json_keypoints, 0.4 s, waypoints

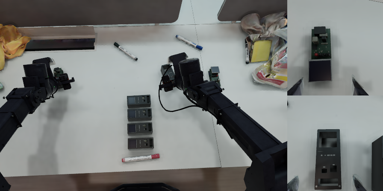R 509 -141 82, 62 18 -76, 28 -96 0, 61. L 507 334 70, 61 11 -79, 20 -98 2, 55. Camera 158 -3 756, 38 -2 -93, -3 -100 1
{"right": {"points": [434.6, -162.8, 173.6, 498.0, -102.6, 82.1, 520.2, -180.1, 82.0]}, "left": {"points": [434.1, 321.7, 164.5, 514.5, 297.5, 70.8, 499.4, 371.4, 69.2]}}

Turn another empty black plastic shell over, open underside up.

{"right": {"points": [434.5, -162.2, 174.0, 497.2, -102.0, 81.7, 519.4, -180.6, 81.7]}, "left": {"points": [437.0, 328.0, 171.6, 521.3, 309.5, 80.0, 503.3, 383.2, 80.0]}}
